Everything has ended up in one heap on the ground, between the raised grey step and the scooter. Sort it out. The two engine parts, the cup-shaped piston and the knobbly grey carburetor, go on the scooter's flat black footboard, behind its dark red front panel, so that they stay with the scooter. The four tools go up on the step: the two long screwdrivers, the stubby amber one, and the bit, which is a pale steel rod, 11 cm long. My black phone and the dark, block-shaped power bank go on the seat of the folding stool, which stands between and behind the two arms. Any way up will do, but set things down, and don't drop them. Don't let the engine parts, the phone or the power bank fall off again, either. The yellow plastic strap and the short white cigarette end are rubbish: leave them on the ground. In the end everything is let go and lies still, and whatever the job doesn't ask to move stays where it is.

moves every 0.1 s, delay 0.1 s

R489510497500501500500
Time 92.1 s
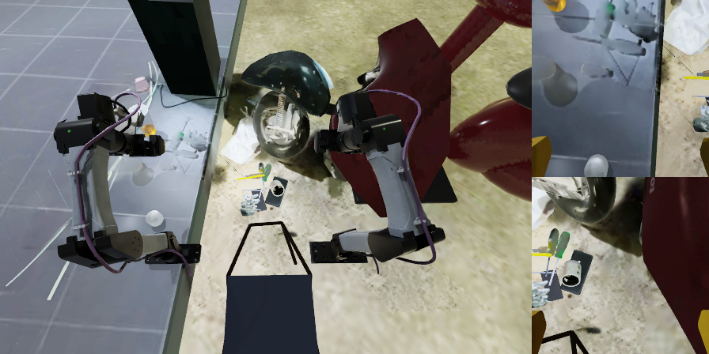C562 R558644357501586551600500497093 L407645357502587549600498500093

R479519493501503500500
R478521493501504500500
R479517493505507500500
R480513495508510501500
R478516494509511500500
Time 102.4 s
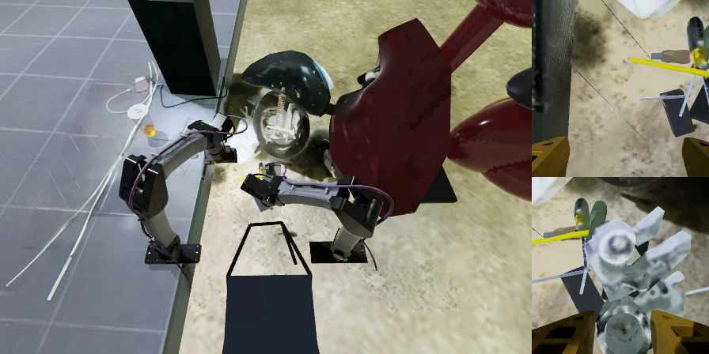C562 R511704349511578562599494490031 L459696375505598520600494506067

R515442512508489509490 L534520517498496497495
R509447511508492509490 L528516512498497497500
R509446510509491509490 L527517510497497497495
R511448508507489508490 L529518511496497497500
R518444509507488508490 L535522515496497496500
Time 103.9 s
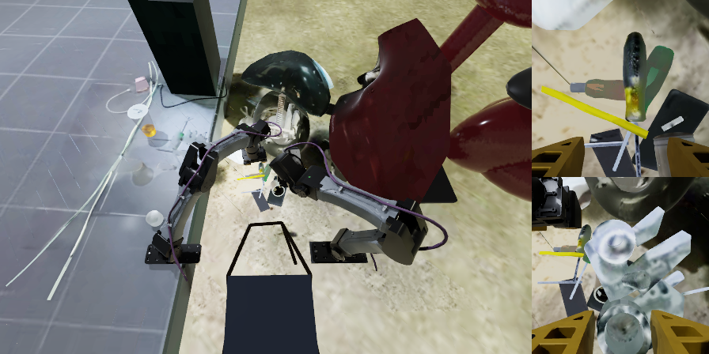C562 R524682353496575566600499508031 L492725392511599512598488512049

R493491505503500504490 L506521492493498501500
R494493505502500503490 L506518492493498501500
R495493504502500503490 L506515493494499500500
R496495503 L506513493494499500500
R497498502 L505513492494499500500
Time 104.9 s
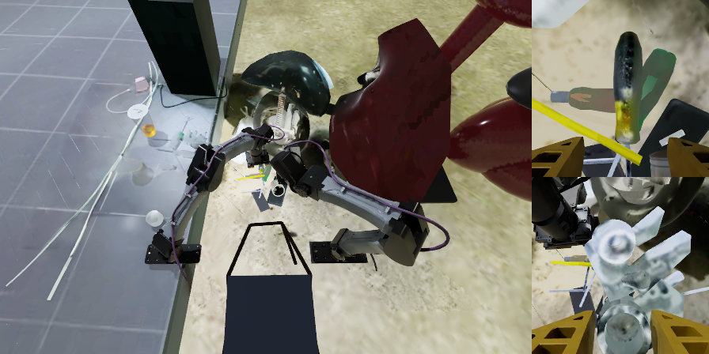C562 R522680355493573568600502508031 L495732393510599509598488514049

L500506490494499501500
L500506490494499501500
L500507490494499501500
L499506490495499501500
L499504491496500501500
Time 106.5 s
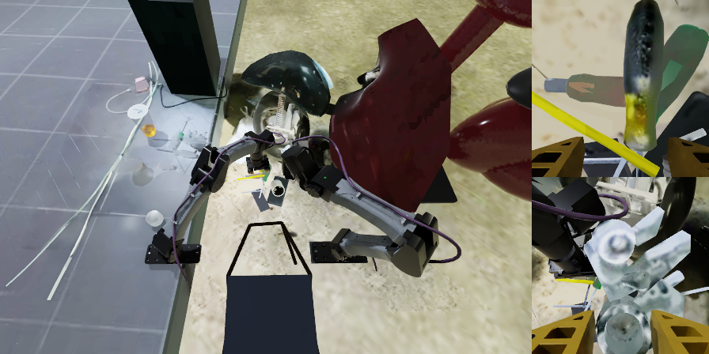C562 R529667357488562578599505511031 L495741388507600500599494515049

R524484501511495496490 L511511511505500497500
R521481500512494497490 L510509511505500496500
R520477500514494498490 L509508511505500497500
R525471500517494499490 L509510511505500497500
R518476500514495499490 L508509509504500497500
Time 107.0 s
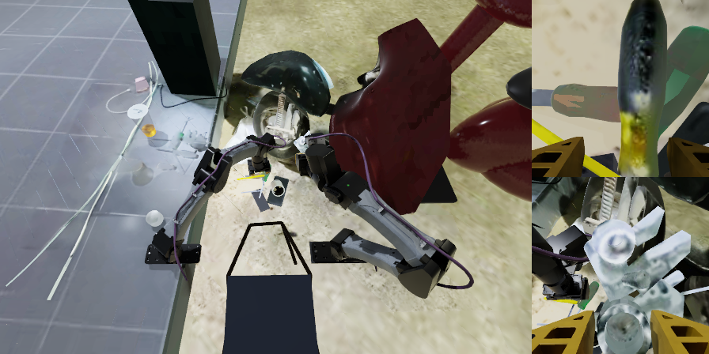C562 R540657358487549586599501514031 L496746389508600501599492515049

R515473499515495499490 L507507508504500497500
R513472499516494499490 L508504509504500497500
R519467498519494500490 L508505509504500497500
R522460495522495500490 L507505508504500497500
R519456494523494500490 L507502508504500497500
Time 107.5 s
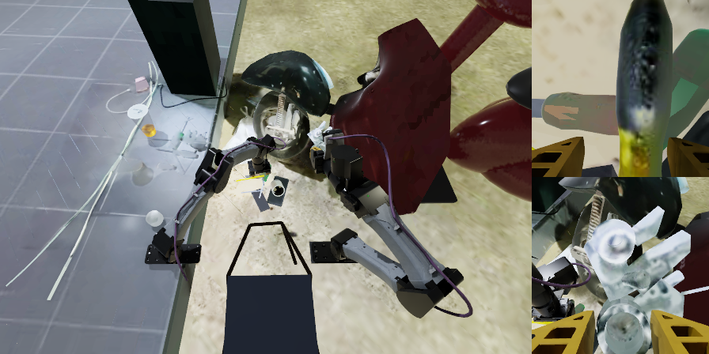C562 R551646357488534593599497514031 L496749389507600501599493515049

R513457493523492499490 L507500508504500497500
R511457493523492499490 L507500507504500497500
R509456491523492498490 L506500507504500498500
R507455490524492498490 L506500507504500498500
R506452487525492498490 L505500506503500498460
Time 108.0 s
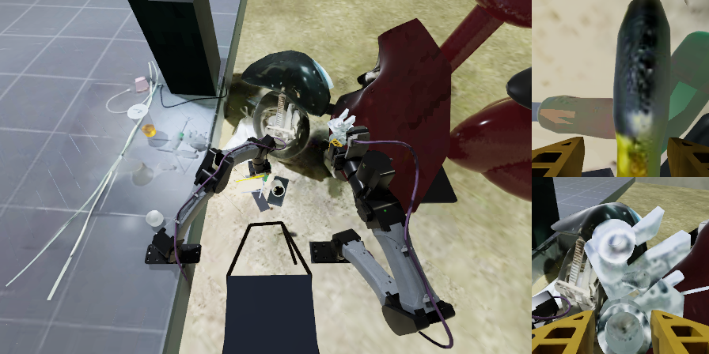C562 R560634354489515598599493512031 L497749389508600502598491515049

R505447485526492498490 L502500504502500499460
R504447484526493498490 L500500502501500500470
R503443482527493497490 L499501501500500500474
R502439480529493496490 L498501501500500501474
R502437477530493495490 L498501500500500501474
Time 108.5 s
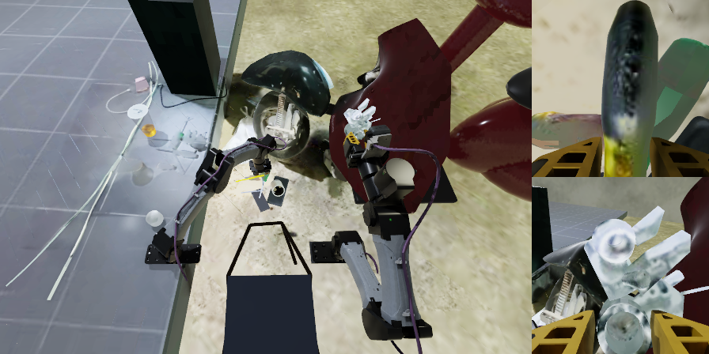C562 R568621351492494599599491508031 L498749390510599504598490515026

R501433473531494494490
R499431469531494494490
R497431467530494494490
R498431466530495493490
R499433464529497492490
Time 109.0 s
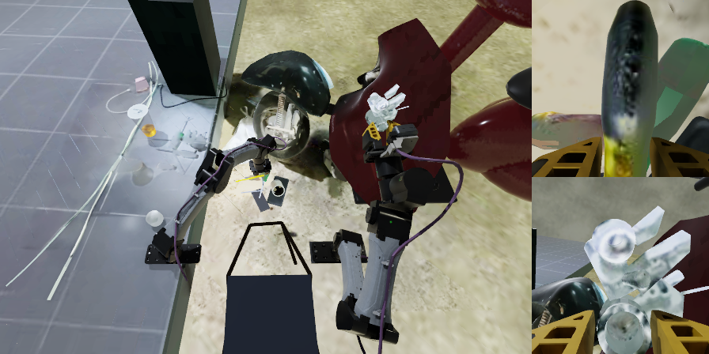C562 R576604346496470595599487500031 L498749390510599504598490515026

R498437465527498491490
R500442464525500491490 L500497498501500500490
R503447465523502491490 L500493496503500500490
R506457471519503492490 L500492494504500500490
R512469473516505495490 L501491489510500501490
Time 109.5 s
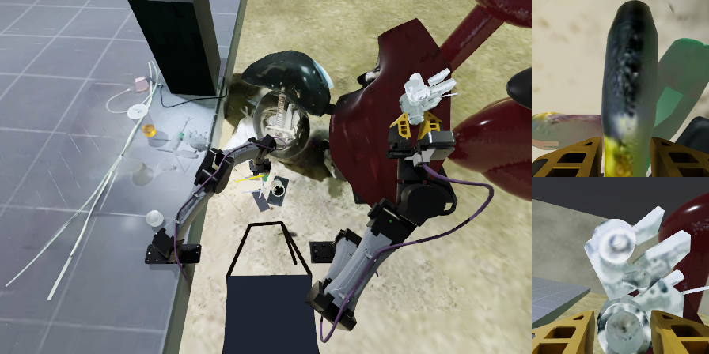C562 R583584334503444583597481483031 L498749390511599506598488515026

R517478474514508498490 L503489484515500502490
R515486478511507499490 L503489484515500503490
R519494478510508502490 L507481488518500502490
R528502478508510506490 L507474493520500501490
R532509484506509509490 L504474496518499500490
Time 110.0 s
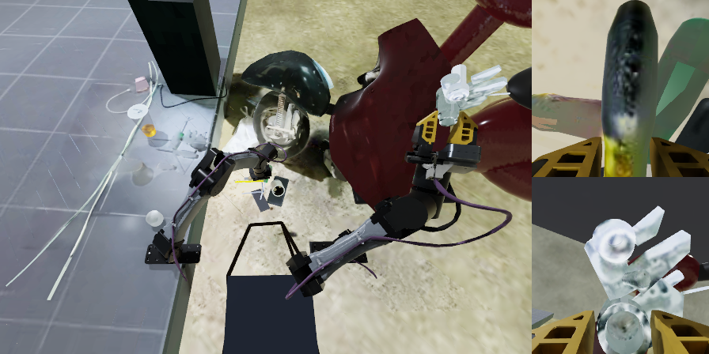C562 R587574322511430571590476463031 L498749383507598521599490512026

R540519486504509514490 L504462503518499500490
R545525485503509517490 L503450511520499499490
R548527485502510517490 L502443517520498497490
R553530485500509520490 L498432521520498496490
R554531486499507521490 L492428523519498495490
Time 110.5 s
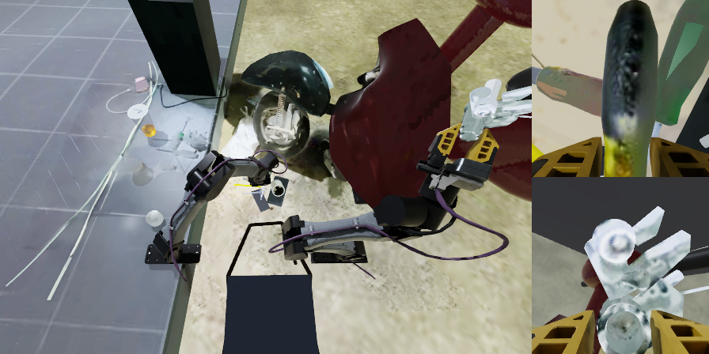C562 R595577316527429565583482447031 L496743378504595531599493510026

R558533485498508523490 L486429519518498497490
R564533484498507525490 L482431517517499497490
R567532484498507526490 L477433518516499498490
R569531482497507526490 L472434518516499499490
R555525485499505522490 L480446518514500499490
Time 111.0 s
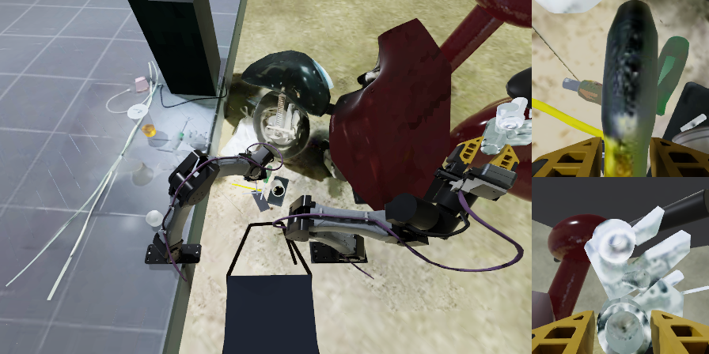C562 R608583312542438566578488439031 L490728379505592539599491510026

R552525487497505520490 L489459515512500499490
R549526490495505518490 L496470512510500499490
R551527491492506517490 L497475510509500499490
R554533491490506517490 L497475510509500499490
R556538491489506518490 L498474511509500498490
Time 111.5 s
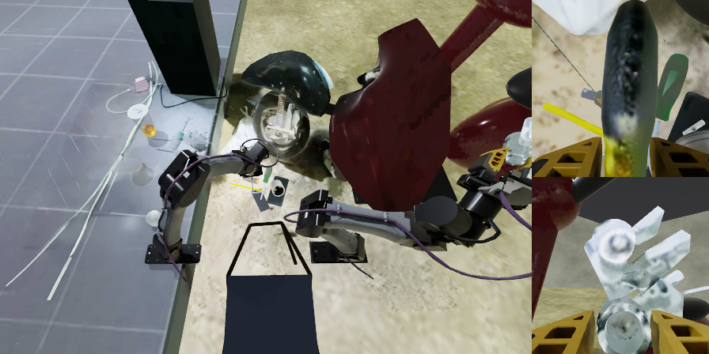C562 R626589310554454570577493436031 L486722380504590543599491509026

R554542492488505518490 L500474511508500498490
R550543493487504516490 L501478510507500497490
R548545494487503516490 L500487507504499498490
R541543497486502513490 L499497503
R537543498486500512490 L499503500
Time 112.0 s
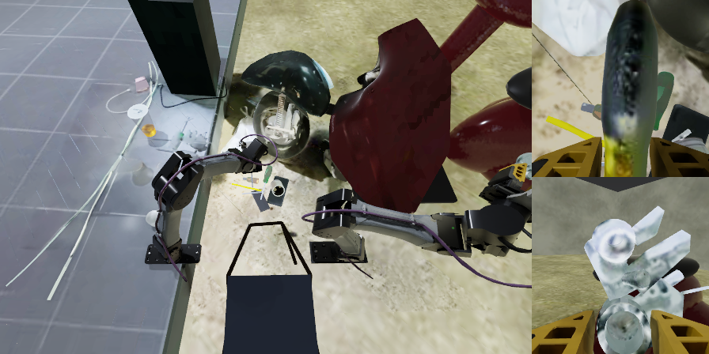C562 R643601308562473574576496435031 L487715383506586550599488508026

R536545498486499511490 L500504499
R534547499486497512490 L500504498
R532548500486495512490 L500504498
R528548502486493511490 L500504499
R524547503487491510490 L500504499
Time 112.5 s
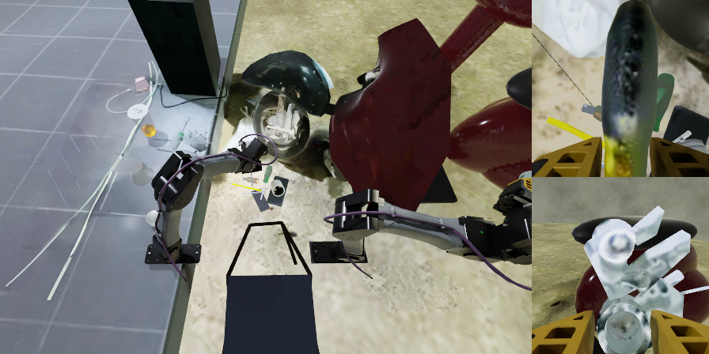C562 R660615306564494576576494435031 L486715383506586551599488509026

R521548504488490510490 L500503499
R519548505489488509490 L500503499
R516547506491487509490 L500503499
R514547508492485509490 L500503499
R511546509493484509490 L500503499
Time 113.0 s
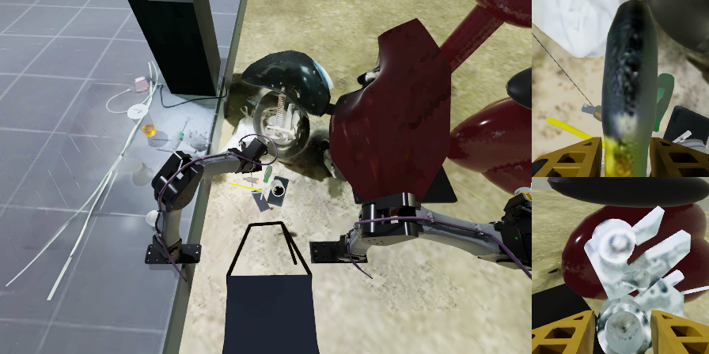C562 R673630304561511578579493439031 L486715383506586551599488509026

R509544510494483508490 L500503499
R506543512496482508490 L500503499
R504543513497482508490 L500503499
R503541513499482508490 L500503499
R501541513499482507490 L500503499
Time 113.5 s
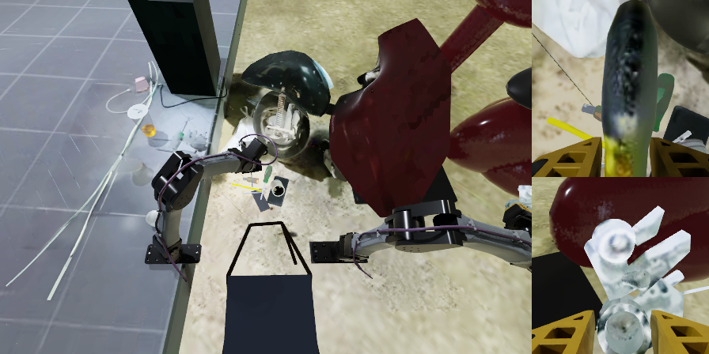C562 R685648304550527582586492450031 L486715383506586551599488509026

R500540512500483507490 L500503499
R499540511500483508490 L500503499
R497540516500483508490 L500502499
R495540520500482509490
R491539524501482510490
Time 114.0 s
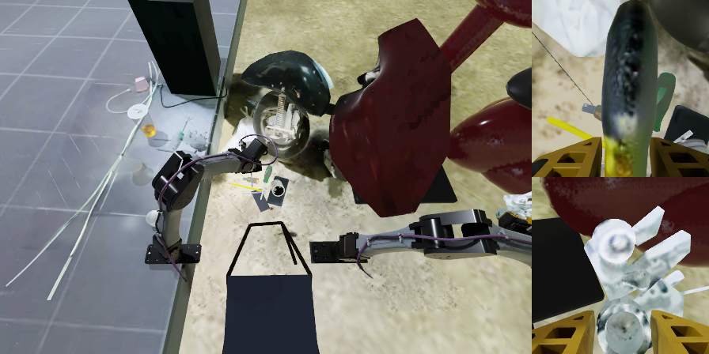C562 R694665305539540583592488463031 L486715383506586550599488509026

R487535531501481511490
R482533536502481512490
R479529540502481512490
R475526544502481513490
R473523546502481514490
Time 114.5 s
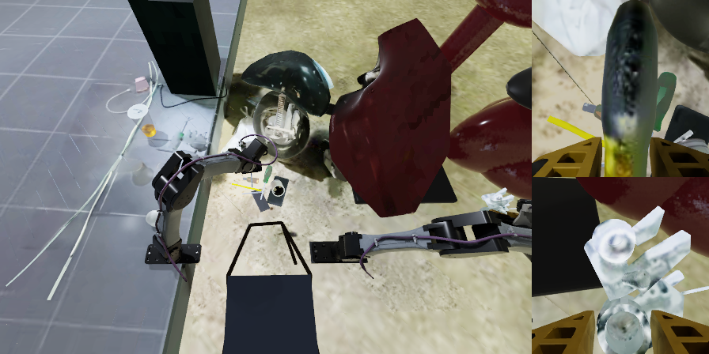C562 R698680316522552582597486483031 L486716383506586550599488509026

R471521546502482515490
R468520545502483516490
R465520544501484517490
R464519541501486518490
R466513530503489518490
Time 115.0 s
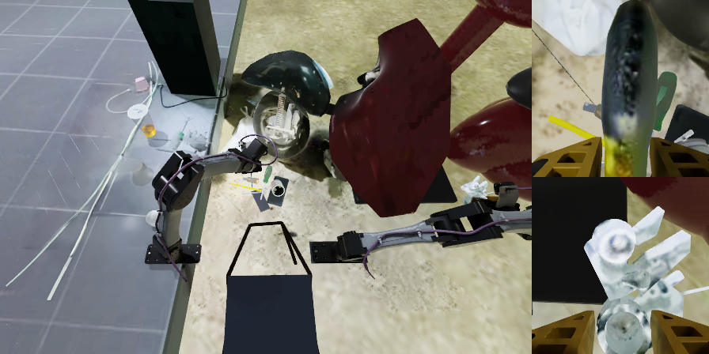C562 R697688330508561579599485502031 L486716383506587550599489509026

R466511525503491518490
R466509521503492518490
R467509519503493518490
R467508518504494518490
R467507517505494518490
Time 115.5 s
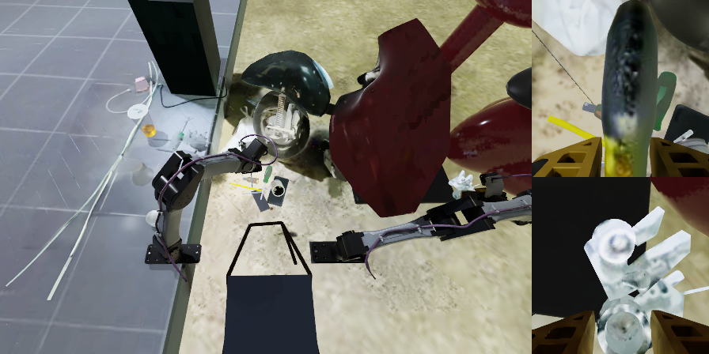C562 R695693339499568573598486513031 L486715383506587550599488509026

R466506516505494518490
R468504515506495518490
R468504514506496518490
R469504513506496518490
R469504513505496518490
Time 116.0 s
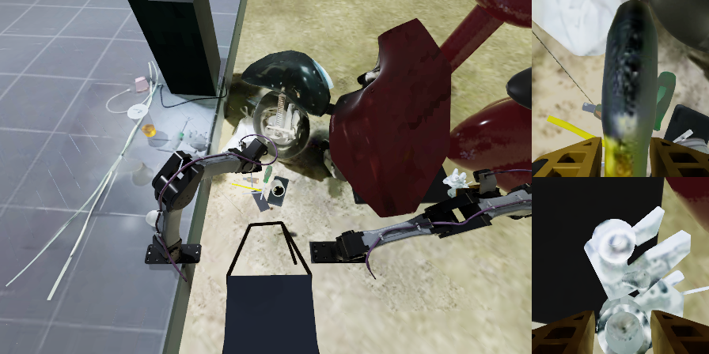C562 R693695342496570571598487518031 L486715383506587550599488509026

R470503511506496518490
R470502509506497519490
R469500507507498519490
R470499506507498519490
R470499506507498519490
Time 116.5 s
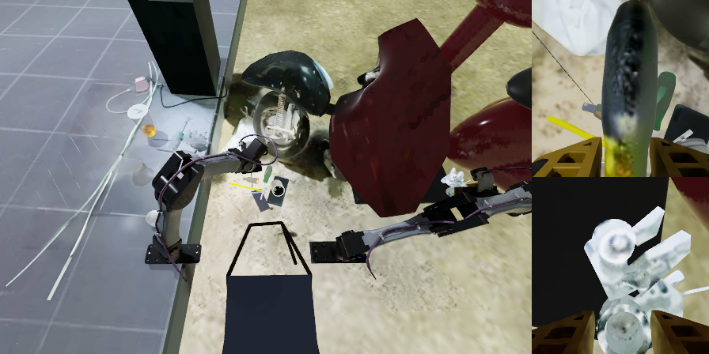C562 R693697344495571570597487520031 L486715383506587550599488509026

R470499506507498519490
R471498506508499518490
R475495507508499515490
R478493507508499513490
R482491505506500510490
